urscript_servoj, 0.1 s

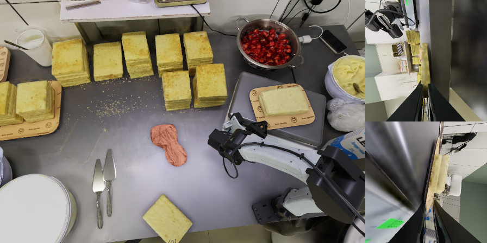R joints 31 98 52 -62 74 14, 283 -358 129, 42 -87 -27, 18 -21 96, 16. L joints -124 127 48 -53 -79 -41, 17 69 17, 89 -44 -14, -11 8 -99, 8. Camera 142 4 798, 34 -13 -93, -31 -95 1
servoj([0.5455, 1.7061, 0.9116, -1.0811, 1.2886, 0.2459]) # right
rq_move(213) # right
servoj([-2.1626, 2.2184, 0.8412, -0.9229, -1.3820, -0.7191]) # left
rq_move(234) # left

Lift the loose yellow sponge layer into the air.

servoj([0.5435, 1.7031, 0.9104, -1.0808, 1.2741, 0.2410]) # right
rq_move(211) # right
servoj([-2.1585, 2.1107, 0.8309, -0.9955, -1.3745, -0.6515]) # left
rq_move(250) # left
